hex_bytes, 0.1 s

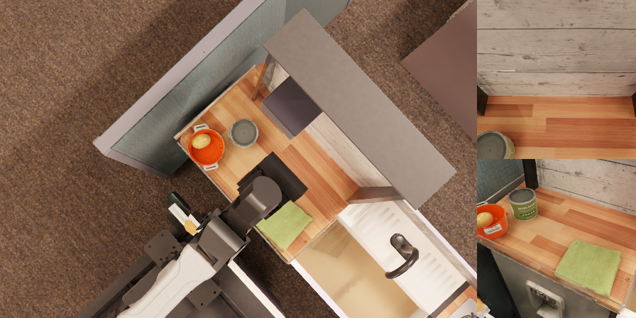R 67 1223 15, 50 71 49, 69 2 -73, 39. Camera 1449, 0 100 5, 100 0 0

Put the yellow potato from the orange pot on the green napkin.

7717837FC822793836768
